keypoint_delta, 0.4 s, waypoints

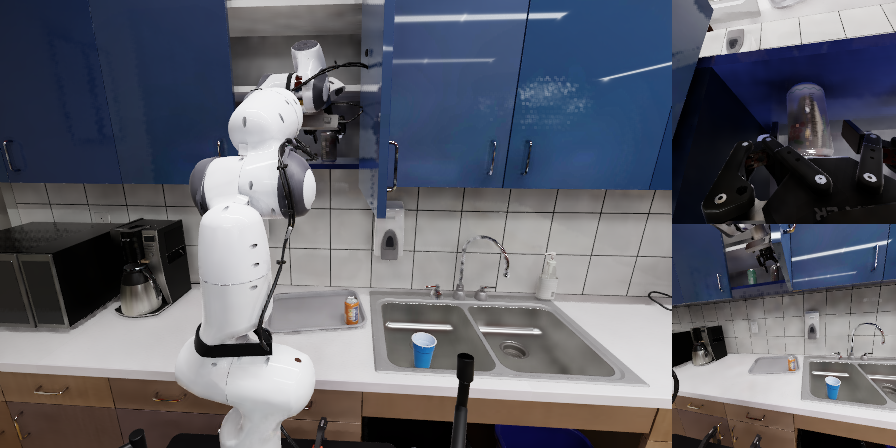R -29 18 1129, 15 70 69, -98 1 20, 76. Camera 736, 0 27 96, 100 0 0

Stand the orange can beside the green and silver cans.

R492588411492505500500503496
